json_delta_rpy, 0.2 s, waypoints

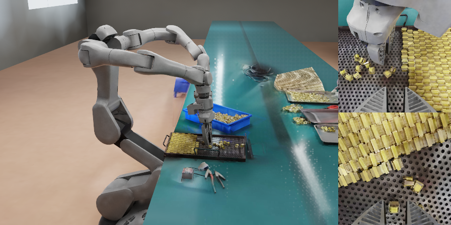R 576 -23 41, 14 -1 -99, 15 99 1, 29. L 515 88 126, 16 -56 -81, -98 -21 -4, 23. Camera 949 -1673 815, -32 88 -34, 94 34 0

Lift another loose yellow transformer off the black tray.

{"right": {"position": {"x": -1.0, "y": -2.9, "z": -15.0}, "rotation": {"roll": -0.3, "pitch": 0.1, "yaw": -0.2}, "grip": 0.25}, "left": {"position": {"x": -0.1, "y": -0.2, "z": 0.2}, "rotation": {"roll": 0.1, "pitch": 0.1, "yaw": 0.1}, "grip": 0.20}}
